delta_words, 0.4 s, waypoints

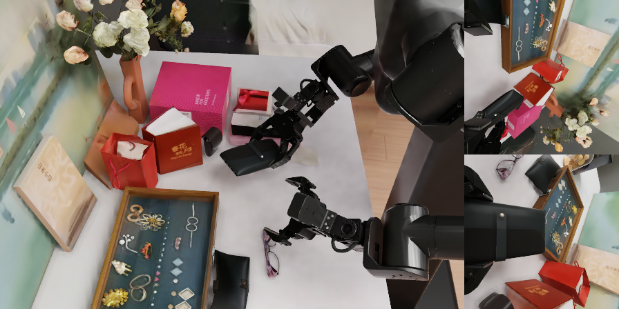R 75 924 878, -68 60 -42, -54 -2 84, 82. L 90 843 659, -69 35 64, 42 -52 74, 107. Camera 1035, 0 72 69, 100 0 0

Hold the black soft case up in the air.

R right 11 up 74 near 41 tipnear 9 cw 6 tipleft 13 close 41 L right 4 up 13 away 65 tipaway 26 cw 12 tipright 8 close 43
